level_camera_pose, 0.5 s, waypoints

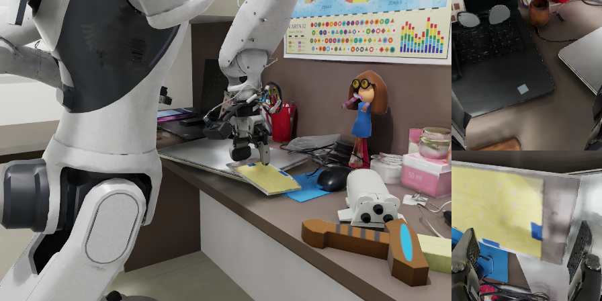R 65 290 929, 10 98 -14, -59 18 79, 90. L -185 196 1331, 93 28 25, 26 1 -97, 120. Camera 337, 0 27 96, 100 0 0
R516573482510598486441518579090 L454549583593528525526501403120

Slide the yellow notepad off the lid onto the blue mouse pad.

R516574482510598486441518579090
